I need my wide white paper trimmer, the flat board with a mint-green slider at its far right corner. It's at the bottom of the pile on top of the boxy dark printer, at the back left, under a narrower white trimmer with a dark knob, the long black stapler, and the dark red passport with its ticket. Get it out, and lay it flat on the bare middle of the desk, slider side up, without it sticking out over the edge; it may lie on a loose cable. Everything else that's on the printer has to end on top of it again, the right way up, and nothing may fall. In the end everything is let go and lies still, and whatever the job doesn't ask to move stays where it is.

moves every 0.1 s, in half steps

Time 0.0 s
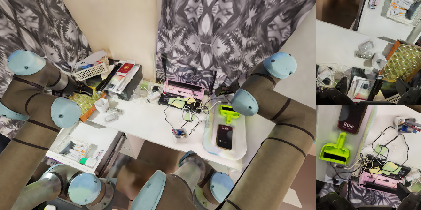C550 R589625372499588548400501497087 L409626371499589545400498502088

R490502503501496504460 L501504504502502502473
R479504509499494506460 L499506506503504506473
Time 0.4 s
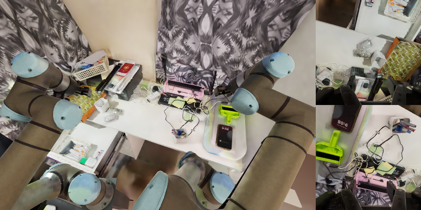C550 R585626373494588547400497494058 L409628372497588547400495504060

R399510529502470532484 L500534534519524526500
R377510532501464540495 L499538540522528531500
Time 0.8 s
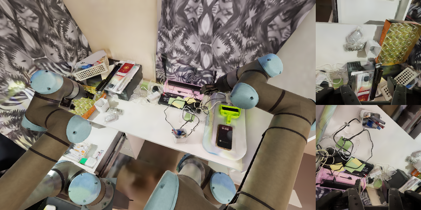C550 R561627379459581542410470470042 L409636381490578561407471521060

R346480524501462554500 L501550554528538543500
R347472519501466556500 L501550554528538543500
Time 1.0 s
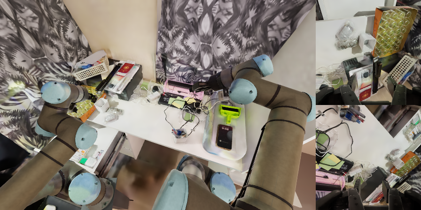C550 R547626381441572536420455460042 L409640386488571570415456529060

R349458517500470561500 L501552554528538543500
R353450515500472561500 L499552555528538543500
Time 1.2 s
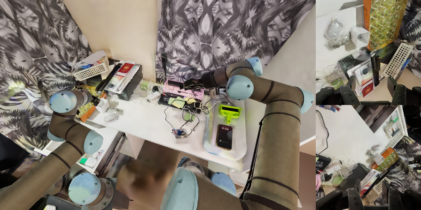C550 R533622383425559530435441453042 L409645391488562577426443534060

R357438518498478565500 L501552552528538543500
R360434522496482567500 L501552552528536543500
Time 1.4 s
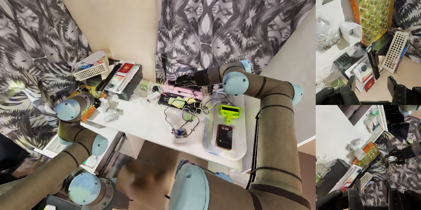C550 R519616384412542523452428449042 L409649396489553584439430536060

R365428535491490572500 L501552552528536543500
R371426547487494572500 L501554552528536543500
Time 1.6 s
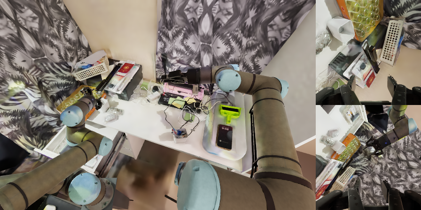C550 R507610388404522519471418451042 L409654401493544590453419536060

R380440570479506571500 L501554552528538543500
R386456587474516568500 L501554552526538543500
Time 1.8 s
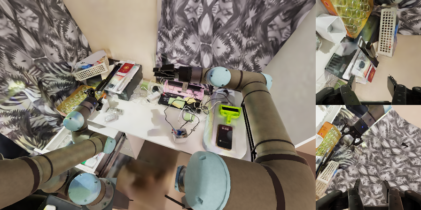C550 R496604394402500520491410457042 L410658406499535594469411533060

R398498602467528557500 L501554556528536543500
R405526613463536545500 L504556560527534541500
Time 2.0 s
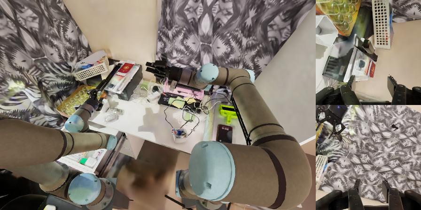C550 R489603401404488527501407464042 L410662409504529596481406529060

R417570607461538529500 L507558570528526531500
R426588596462536517500 L508558576527520523500
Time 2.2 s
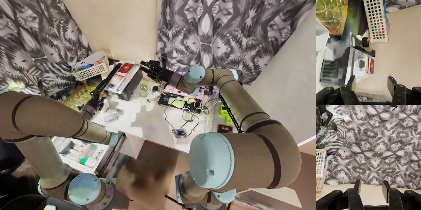C550 R479610413412482543509403478042 L411668417511519598496402519060

R435616577464534503500 L509550571522512513500
R442626564465534496500 L506540560517506508500
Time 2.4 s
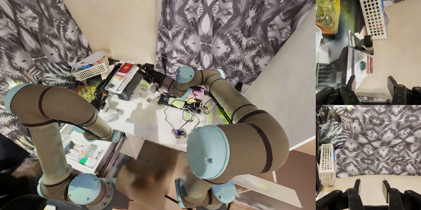C550 R473621420417487554508401489042 L411673424514512598501401512060

R449640543468532486500 L505524540510502503500
R454644532469530482500 L503518526506500499500
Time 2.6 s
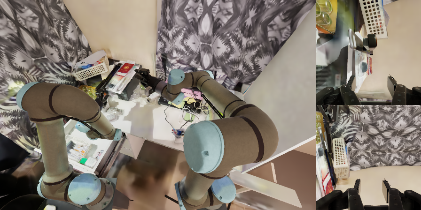C550 R469634424423497564503400499042 L412675427515509598501400509060

R462644515471526477500 L501508510
R469640506473522475500 L499504506
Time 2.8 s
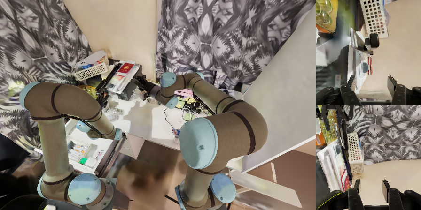C550 R465647426429509569496400508042 L412676428515509598501400509060

R477618497479518476500
R483600494483514478500
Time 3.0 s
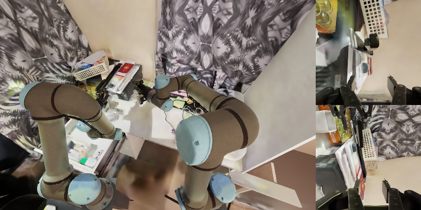C550 R464656425432517572490402514042 L412676428515509599501400509060

R491564493490508485500
R495542495493504489500
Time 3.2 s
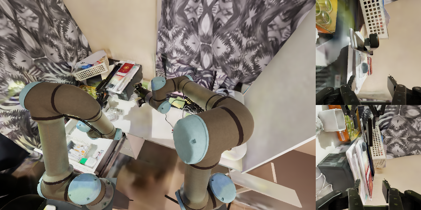C550 R463663425436524573485403519042 L412676428515509599501400509060

R498518496
R498508498
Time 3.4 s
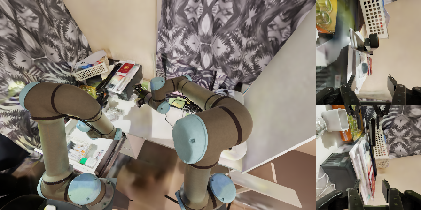C550 R463665424437526573483403520042 L412676428515509599501400509060

hold
hold
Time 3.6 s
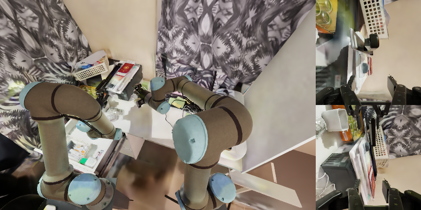C550 R463665424437526573483403520042 L412676428515509599501400509060

L497506506500500500471
L494512513502498498471
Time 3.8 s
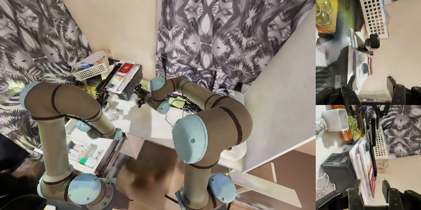C550 R463665424437526573483403520042 L411676429515509599501400509050

L484528530503496494473
L475540543505494489490
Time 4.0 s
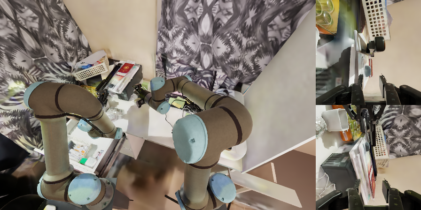C550 R463665424437526573483403520042 L410679432513507599498400508031

L475540556503496492500
L483530557503496494500
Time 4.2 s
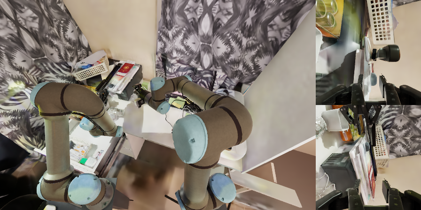C550 R463665424437526573483403520042 L408683437512506599496400507031

L494516551
L499510542
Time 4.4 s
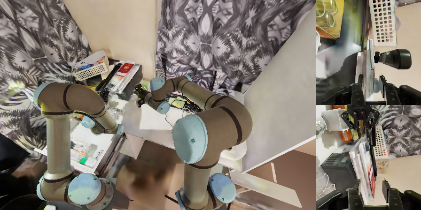C550 R463665424437526573483403520042 L407684441512505599495400506031

L502504534
L502502528
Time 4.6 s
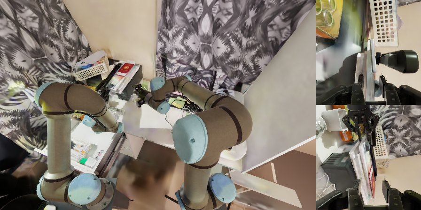C550 R463665424437526573483403520042 L408684445511505599495400506031

L500502516
L499500506
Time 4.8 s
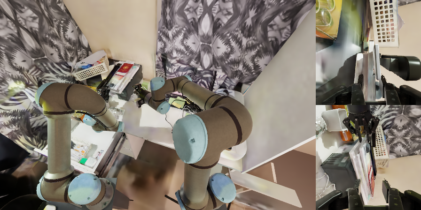C550 R463665424437526573483403520042 L407684446511505599494400506032

hold
hold
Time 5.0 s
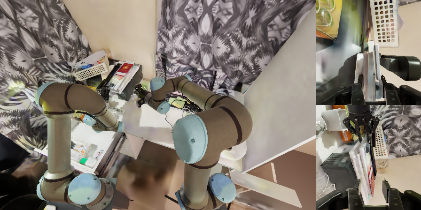C550 R463665424437526573483403520042 L407684446511505599494400506032

hold
L500498500500500500489
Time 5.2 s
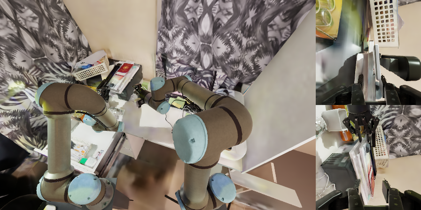C550 R463665424437526573483403520042 L407684446511505599494400506031

L500496500500500500489
L500496500500500500470
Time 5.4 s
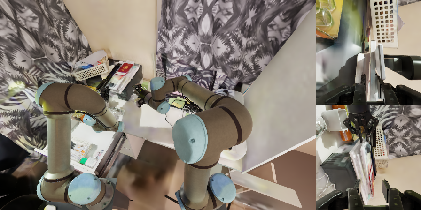C550 R463665424437526573483403520042 L407685446511506599495400506023

L500494498500500500478
L500494498500500500478
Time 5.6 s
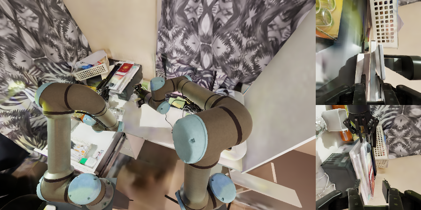C550 R463665424437526573483403520042 L407685446511506599495400507023

L500494498500500500478
L500494500
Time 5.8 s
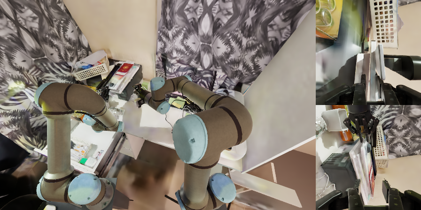C550 R463665424437526573483403520042 L407684446511506599495400507023

L500496500
hold
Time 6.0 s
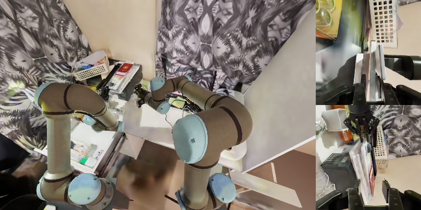C550 R463665424437526573483403520042 L407684446511506599495400507023

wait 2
L499494494
L498490488
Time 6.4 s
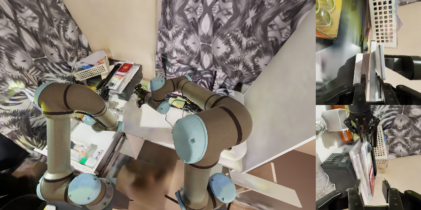C550 R463665424437526573483403520042 L407684445511506599495400507023

L498492472
L499496460
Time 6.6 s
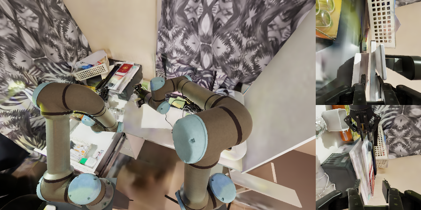C550 R463665424437526573483403520042 L407683443511506599494400506023

L498500450
L498500450
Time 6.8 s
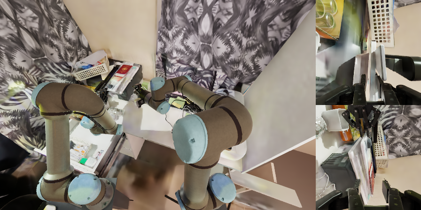C550 R463665424437526573483403520042 L407683438511506599494400506023

L499504462
L501506474
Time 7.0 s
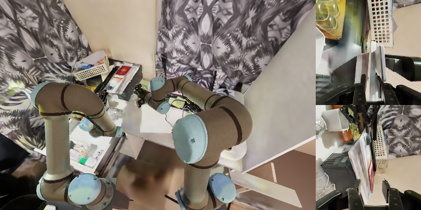C550 R463665424437526573483403520042 L407683435511506599494400506023

L501506490
L501506496
